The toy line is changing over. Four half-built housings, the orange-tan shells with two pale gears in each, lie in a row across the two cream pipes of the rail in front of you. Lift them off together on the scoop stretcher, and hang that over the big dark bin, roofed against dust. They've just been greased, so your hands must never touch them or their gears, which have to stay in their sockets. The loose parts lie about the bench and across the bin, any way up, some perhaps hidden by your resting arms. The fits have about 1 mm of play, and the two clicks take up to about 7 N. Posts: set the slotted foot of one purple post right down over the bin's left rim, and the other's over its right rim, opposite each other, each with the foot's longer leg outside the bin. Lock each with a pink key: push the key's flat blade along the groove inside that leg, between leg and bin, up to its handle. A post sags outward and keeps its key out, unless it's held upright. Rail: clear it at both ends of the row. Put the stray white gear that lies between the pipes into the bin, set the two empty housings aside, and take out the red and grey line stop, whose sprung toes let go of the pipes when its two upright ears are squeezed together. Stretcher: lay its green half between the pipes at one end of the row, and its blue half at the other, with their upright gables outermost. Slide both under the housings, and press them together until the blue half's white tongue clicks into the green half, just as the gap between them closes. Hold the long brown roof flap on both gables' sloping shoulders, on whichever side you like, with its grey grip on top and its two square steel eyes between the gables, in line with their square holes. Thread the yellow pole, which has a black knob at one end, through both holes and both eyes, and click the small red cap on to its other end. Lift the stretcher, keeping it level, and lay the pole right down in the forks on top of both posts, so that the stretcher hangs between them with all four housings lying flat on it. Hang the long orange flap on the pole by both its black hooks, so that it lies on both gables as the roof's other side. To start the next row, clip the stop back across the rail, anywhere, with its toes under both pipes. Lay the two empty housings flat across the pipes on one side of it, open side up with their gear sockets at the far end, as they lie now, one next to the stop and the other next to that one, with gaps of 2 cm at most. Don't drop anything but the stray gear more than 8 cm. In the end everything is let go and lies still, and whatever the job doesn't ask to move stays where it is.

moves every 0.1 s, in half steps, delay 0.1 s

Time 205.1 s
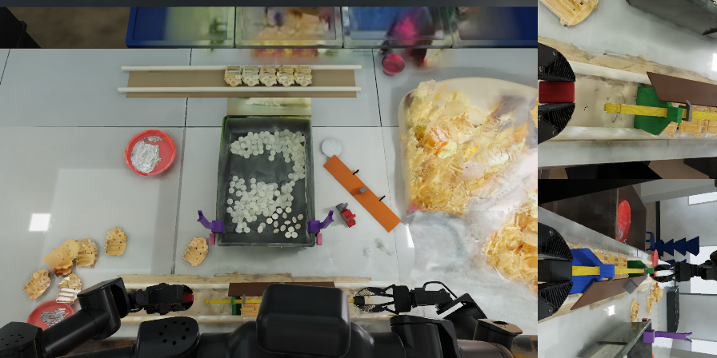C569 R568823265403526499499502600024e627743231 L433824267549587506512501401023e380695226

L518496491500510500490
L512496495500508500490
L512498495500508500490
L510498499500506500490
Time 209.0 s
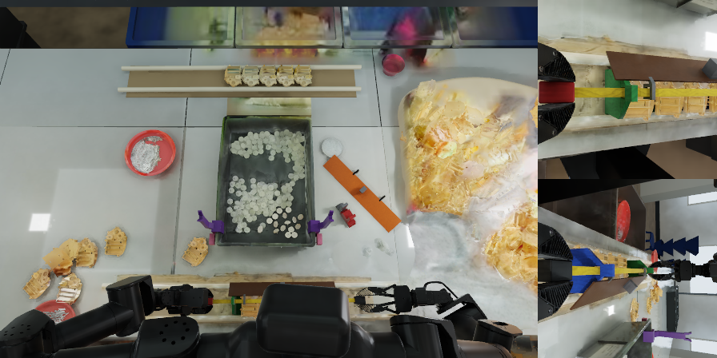C569 R569822265403525499499502600024e627743231 L450823265548588500501500400023e379699230

hold
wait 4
R500492500 L500492502
R496484500 L504484502
R496476502 L504476506
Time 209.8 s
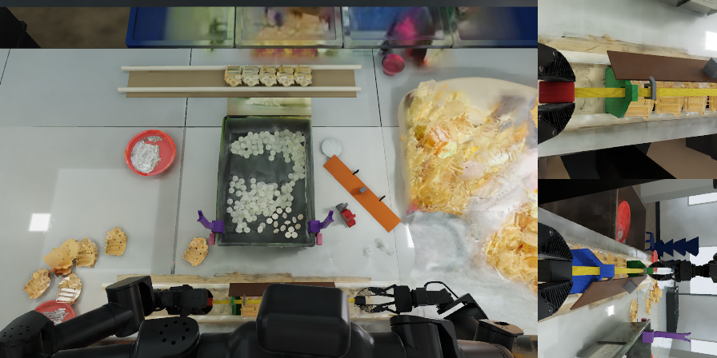C569 R569821265403526499499502600024e628742231 L450822264548588500501499400023e379698229

R498472506 L505470510
R499466514 L503464518
R497462522 L503460526
R494452534 L500452538
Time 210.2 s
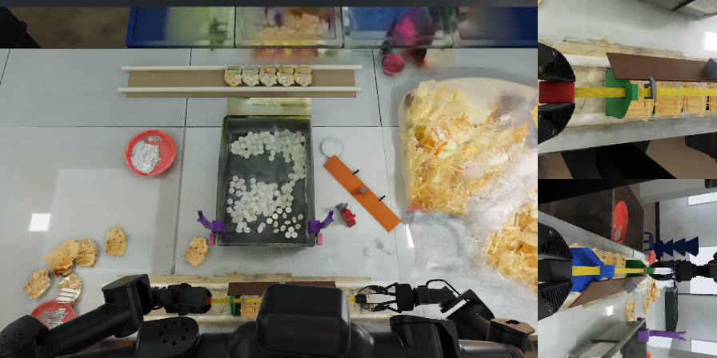C569 R568816266403526498499502600024e632736231 L449817265547588499501498400023e379695226

R492446542 L499444546
R489440549 L495440554
R487440549 L493440554
R485440549 L489442555
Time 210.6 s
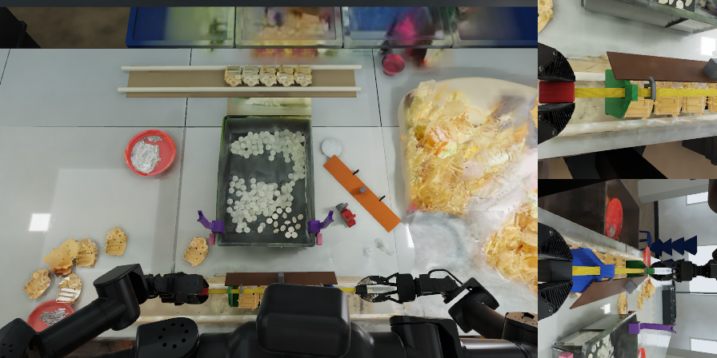C569 R567806273403526498499503600024e637727233 L448807272547588499501498400023e380692223

R483442551 L489442555
R479444553 L485444557
R479444553 L485444559
R477446555 L483448561
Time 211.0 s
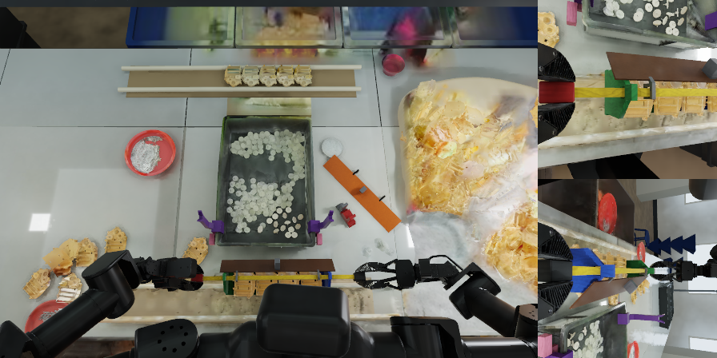C569 R563796283403526498499503600024e640720236 L445796282548588499501498400023e380690221

R477448557 L481450563
R477452561 L482454567
R477454563 L484458569
R478458567 L484462573
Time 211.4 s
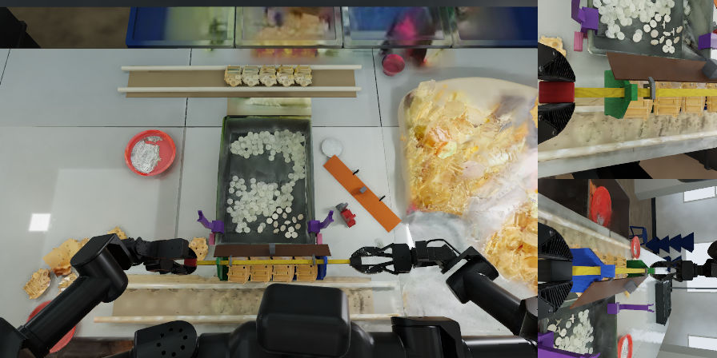C569 R559787293403526498499503600024e640716238 L441787292548588499501498400023e380691223

R478462569 L484466573
R480468571 L486472577
R482472573 L488476579
R486480573 L492482577
